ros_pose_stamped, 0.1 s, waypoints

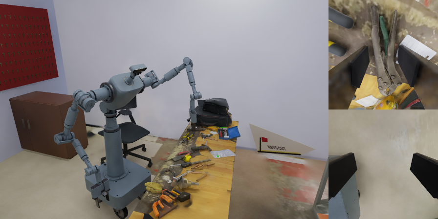R 311 -421 -415, 11 -2 -99, 2 -100 2, 88. L 642 396 21, 7 6 -100, -63 78 1, 48. Base. Camera 1520 -1206 867, -57 75 -34, 80 60 0
right_pose: {position: {x: 0.3112, y: -0.4208, z: -0.4151}, orientation: {x: 0.998, y: 0.012, z: 0.057, w: 0.011}}
right_gripper: {position: 0.0876}
left_pose: {position: {x: 0.6423, y: 0.3960, z: 0.0209}, orientation: {x: -0.333, y: 0.942, z: 0.019, w: 0.042}}
left_gripper: {position: 0.0476}
base: {forward: 0.0000, left: 0.0000, turn_left: 0.000}

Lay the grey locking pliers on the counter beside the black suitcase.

right_pose: {position: {x: 0.3103, y: -0.4214, z: -0.4151}, orientation: {x: 0.998, y: 0.011, z: 0.055, w: 0.013}}
left_pose: {position: {x: 0.6428, y: 0.3945, z: 0.0395}, orientation: {x: -0.337, y: 0.940, z: 0.022, w: 0.040}}
left_gripper: {position: 0.0473}
